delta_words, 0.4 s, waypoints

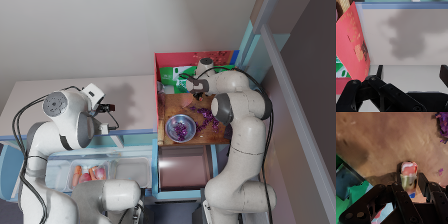R 191 1119 776, 0 100 -1, -65 -1 -76, 32. L -313 731 448, 0 88 48, -100 2 -3, 87. Camera 1136, -2 86 51, 100 2 0

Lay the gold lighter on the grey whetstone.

R away 2 tipaway 0 close 32 L open 1
